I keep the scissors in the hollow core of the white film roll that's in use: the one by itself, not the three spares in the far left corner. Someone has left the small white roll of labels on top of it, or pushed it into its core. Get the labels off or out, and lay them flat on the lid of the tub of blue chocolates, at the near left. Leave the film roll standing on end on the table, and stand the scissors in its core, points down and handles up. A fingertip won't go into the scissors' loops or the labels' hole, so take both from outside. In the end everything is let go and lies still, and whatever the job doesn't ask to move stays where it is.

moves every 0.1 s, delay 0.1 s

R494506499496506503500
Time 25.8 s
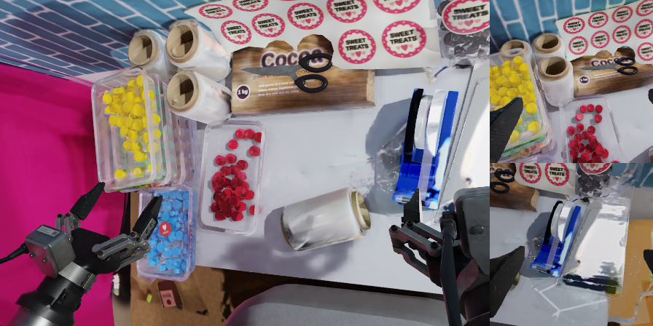C563 R504613253494582557600500509101e560535135 L401611256516559579598498481100e368534113

R488512497492512505500
R483513499492515506500e474532508
R483512499492515507500e479527514
R483512499492513507500
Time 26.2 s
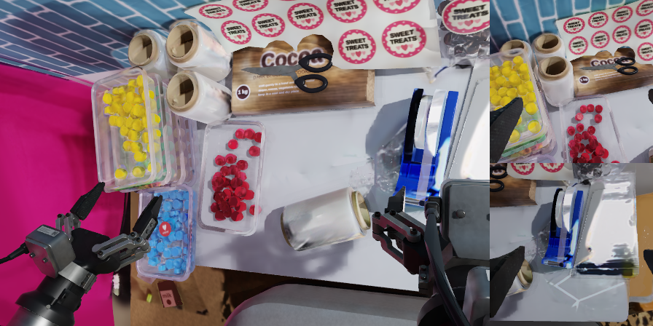C563 R499617251498587549599508491101e551545136 L401611256516559579598498481100e368534113

R483513499491514506500
R484514499491515506500e476524516
R483513500492514507500e487517520
R486514499492513505500
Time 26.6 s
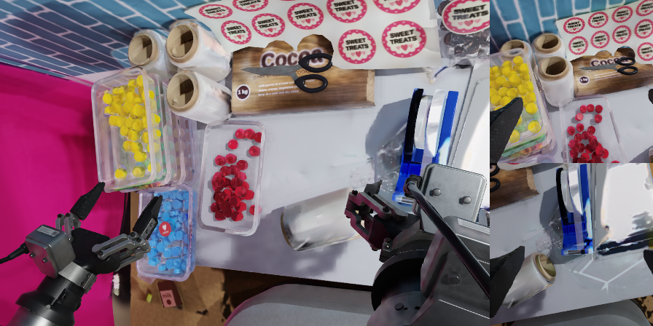C563 R493623250498593537594514468101e539555141 L401611256516559579598498481100e368534113

R484514498491514506500
R483514498491515507500e487513519
R486514500492515506500e496510523
R487514499491513505500
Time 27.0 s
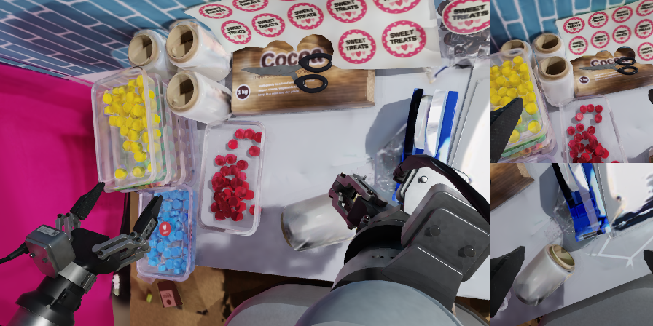C563 R486629249496597525583517447101e531562147 L401611256516559579598498481100e368534113

R484515497491514506500
R485514499491515506500e487509515
R485515498491515506500e494507518
R486515500492514505500
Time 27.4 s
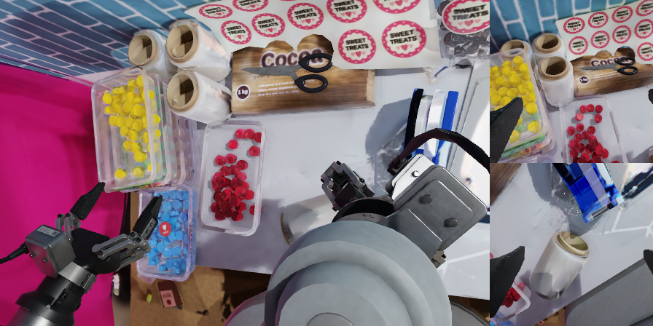C563 R480634247491599513568516428101e525566153 L401611256516559579598498481100e368534113

R483516496491514506500
R484516497490515506500e496504516
R485517497490515506500e503503519
R488516499492512505500
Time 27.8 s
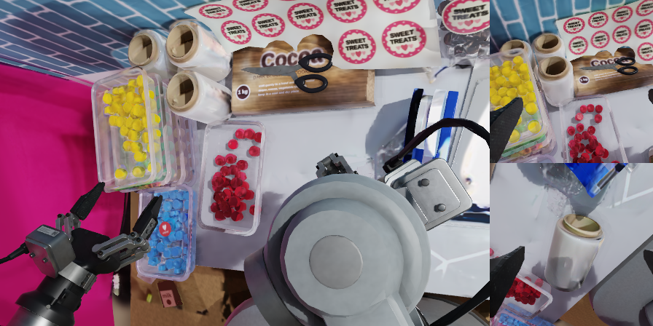C563 R472641246483599503549511413101e521568158 L401611256516559579598498481100e368534113

R487514497493510504500
R489511499495509503500e506500512
R493507500497506502500e518497514
R498507500498503501500
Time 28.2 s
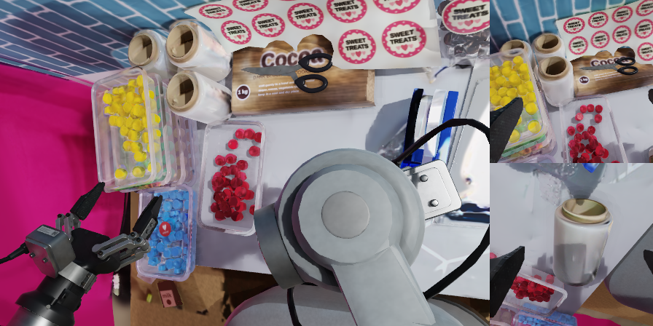C563 R467646245477597497535505407101e521569163 L401611256516559579598498481100e368534113

R495506499497504502500
R495506499497504502500e512498511
R496504500498504501500e519496514
R500505500499502500500
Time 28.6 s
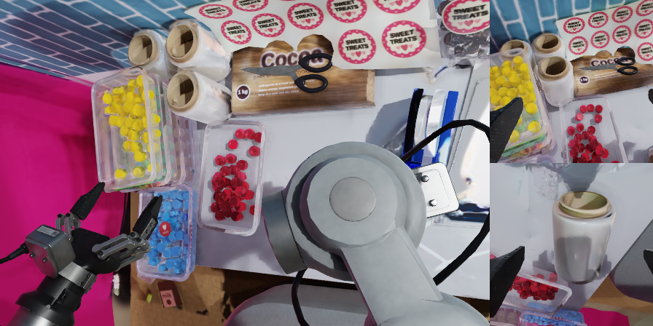C563 R465648245474596494529503404101e524568166 L401611256516559579598498481100e368534113

R495504499498502501500
R496504499498503501500e510497511
R496503501498503501500e515496513
R502503501
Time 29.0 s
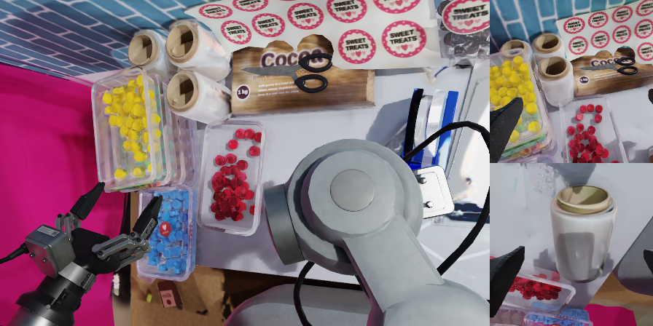C563 R463650244472596493525500403101e528568169 L401611256516559579598498481100e368534113

hold
hold
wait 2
R498511499
R495521498
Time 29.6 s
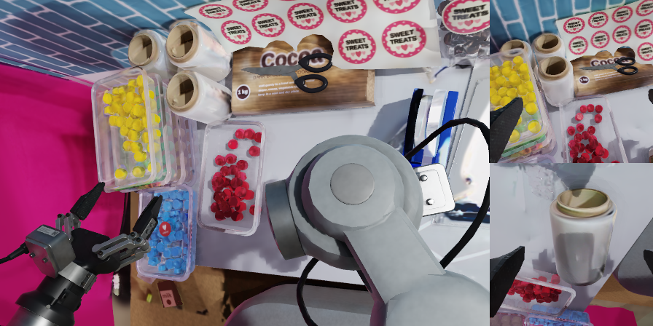C563 R463650245472596493525500403101e529567171 L401611256516559579598498481100e368534113

R492528494
R491531494e499501508
R491532494e499500510
R494531496
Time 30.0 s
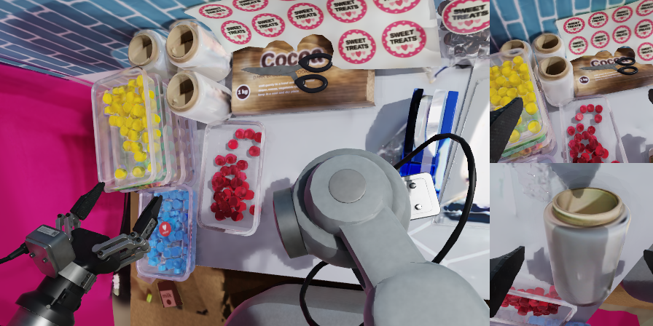C563 R460661244472596493525500403101e527568172 L401611256516559579598498481100e368534113

R493524496
R494518496
R498509499500499500460
R499503500500499500460e503499503
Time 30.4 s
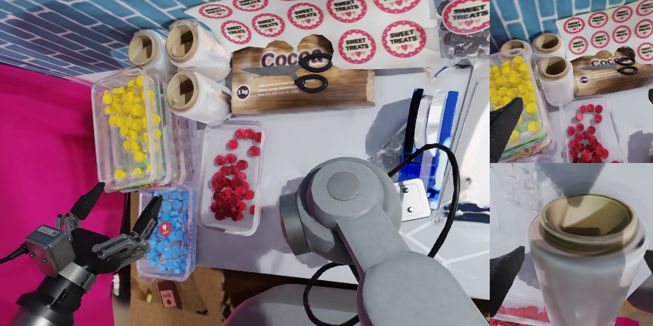C563 R458670242472596493525500403096e525569174 L401611256516559579598498481100e368534113

R499500501501499500460
R500500501501500500460
R500500500500500500460
R500500501500500500460
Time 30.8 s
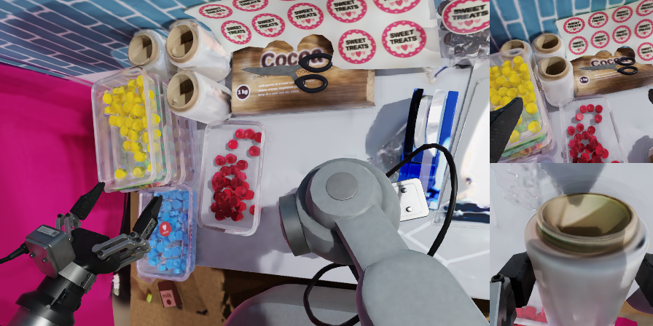C563 R457671242472596493526500403072e526568176 L401611256516559579598498481100e368534113

R498498506501492499490
R496495512501484497490
R494494516502481496490
R490494518503481496490
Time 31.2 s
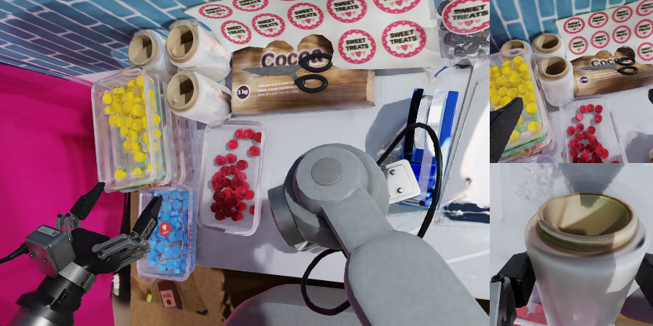C563 R457670245477597490540500408072e525568181 L401611256516559579598498481100e368534113

R489494516503482495490e497495536
R489493516504482495490e498494536
R491493516505481494490
R491493516506481494490
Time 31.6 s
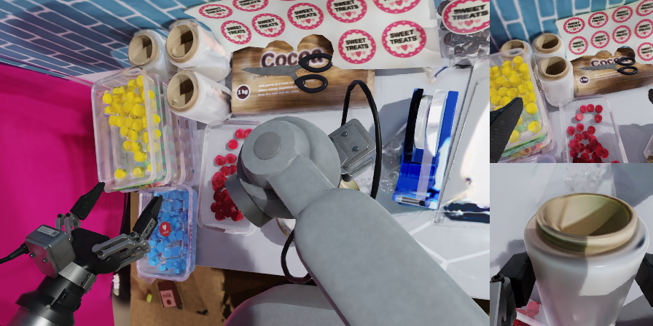C563 R454668251487599489563500422072e524567194 L401611256516559579598498481100e368534113

R489492515506482495490
R491492514506483495490e498492525
R490492514508483495490e500491525
R491492515509482495490
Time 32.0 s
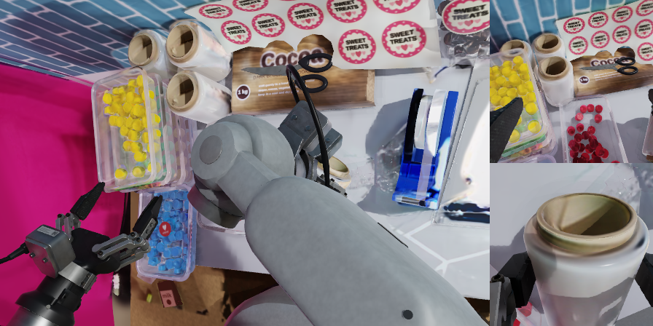C563 R451666257498600496580500440072e522565203 L401611256516559579598498481100e368534113

R491492512509482496490
R490492510509483496490
R489492506510483496490
R489492504510483497490
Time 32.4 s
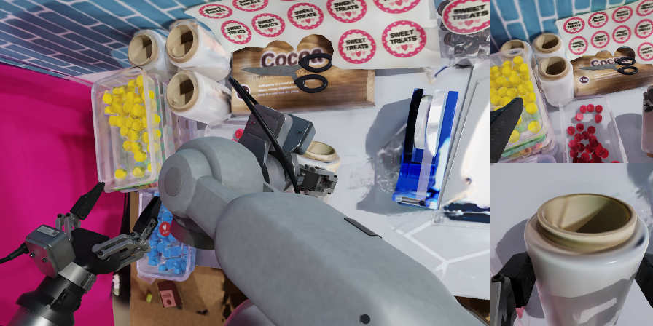C563 R448663261504599510593500462072e522563208 L401611256516559579598498481100e368534113

R488492499510484498490e507495507
R489492498511484498490e508495506
R489492495512484498490
R489493493512484499490
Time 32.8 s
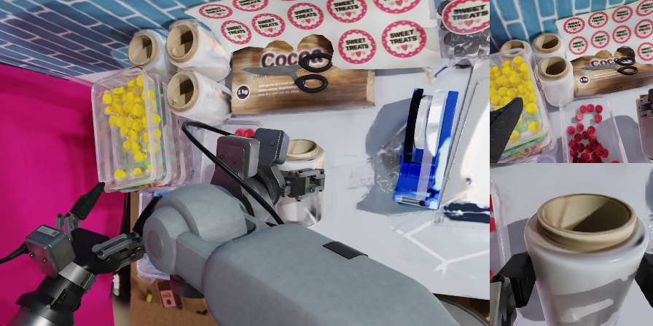C563 R444660262504596527599500485072e524561210 L401611256516559579598498481100e368534113

R489493490512484500490
R490493487512485501490
R492494485512486501490
R493494485513486502490
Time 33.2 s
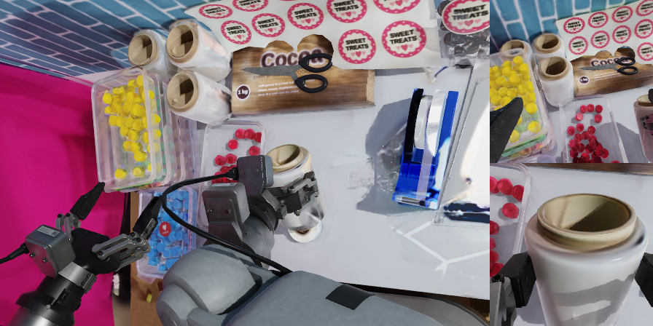C563 R441657259497589545600500507072e529560209 L401611256516559579598498481100e368534113

R494494485513486503490
R496495484513486503490
R498496484513487504490
R500497484513487504490
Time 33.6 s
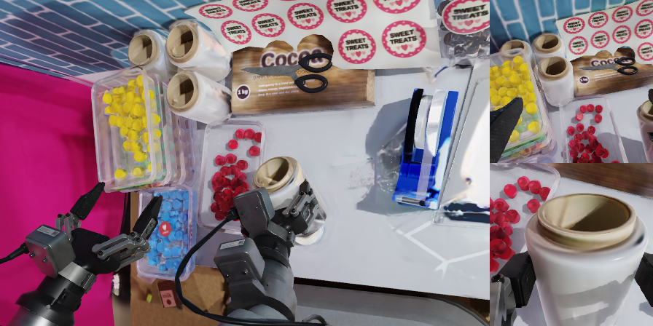C563 R439655255483577561596501527072e536558206 L401611256516559579598498481100e368534113

R502498483513488505490
R504500484513489505490e515498485
R506502484513489506490e513499484
R509503483513490506490
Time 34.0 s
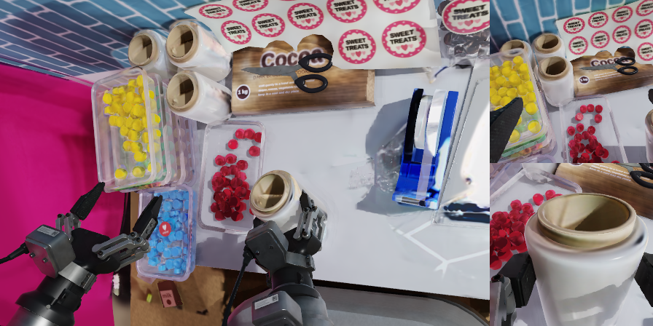C563 R438652250465560571590501543072e542557202 L401611256516559579598498481100e368534113

R512505485512492505490
R512508486510494505490
R512509488508495503490
R510511492503497500490
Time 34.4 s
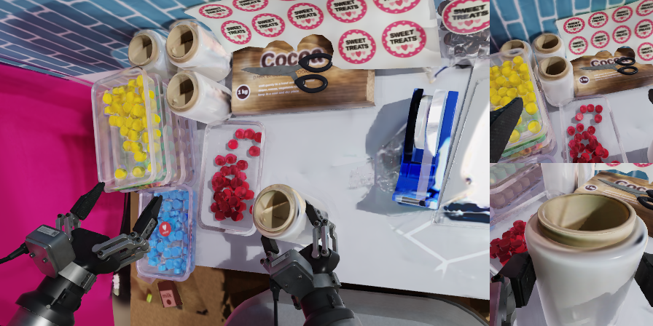C563 R440650246450541576584502554072e544558197 L401611256516559579598498481100e368534113

R510512492502499500490e502503484
R511511491503499500490e501505479
R513512491503499501490
R513513491504498501490
